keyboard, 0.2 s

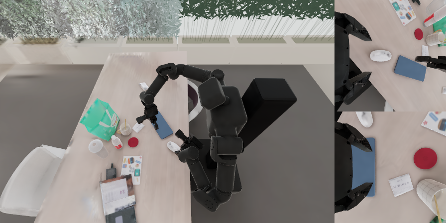R -125 1180 671, 1 100 -1, -52 1 86, 108. L 93 1134 451, -34 90 26, 61 0 79, 108. Camera 1220, 0 82 57, 100 0 0

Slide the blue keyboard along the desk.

R> a7 r1 s1
